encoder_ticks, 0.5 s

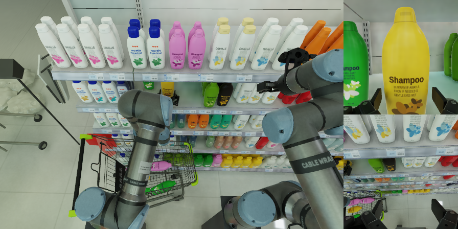R joints -72 -53 -112 -77 81 17, 376 -369 422, 49 -1 -87, -3 -100 0, 88. L joints -104 -154 -105 80 101 0, 675 47 69, 100 -6 1, -6 -100 0, 87. Camera -124 -7 1001, 55 2 -83, 3 -100 -1
1227,1443,771,1177,2968,2238,88,861,290,852,2957,3194,2045,87

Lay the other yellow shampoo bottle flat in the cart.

1227,1443,771,1177,2968,2238,88,866,286,874,2937,3188,2046,38
